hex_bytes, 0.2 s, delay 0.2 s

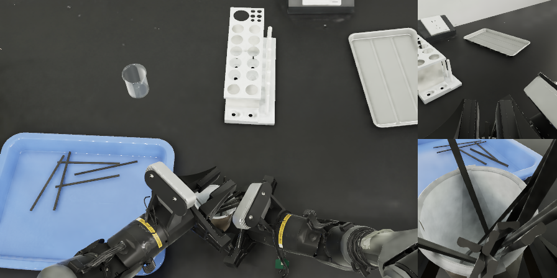R -14 818 307, -82 41 40, 45 2 89, 54. L -10 707 316, 70 24 67, 69 1 -72, 13. Camera 862, -3 87 48, 100 4 0

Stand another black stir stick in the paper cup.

8008008008008008007287CF70973A8C573A7F7DEB
